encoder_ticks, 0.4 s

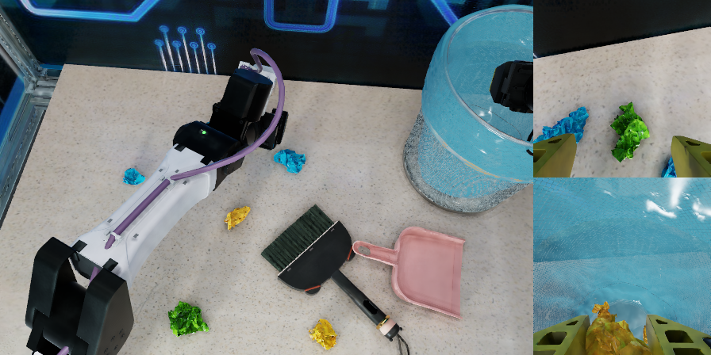R joints -3 135 143 -49 1 -1, 620 -341 239, 74 -5 -67, -6 -100 1, 34. L joints -24 144 128 -25 -9 -9, 618 58 105, 74 -15 -66, -20 -98 -1, 60. Camera 167 7 759, 44 3 -90, 9 -100 1
2013,3586,3674,1486,2062,2037,34,1778,3690,3503,1761,1942,1947,60

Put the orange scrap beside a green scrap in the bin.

2014,3594,3684,1484,2065,2039,58,1778,3690,3503,1761,1942,1947,59
